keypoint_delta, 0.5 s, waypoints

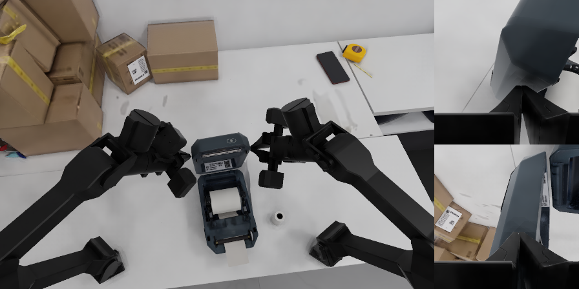R 90 612 321, -59 72 37, -14 37 -92, 0. L -80 600 291, 58 71 40, 58 0 -82, 0. Camera 851, 0 88 48, 100 1 0

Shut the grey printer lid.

R504502472494499493496499492 L506503473502498498502498498
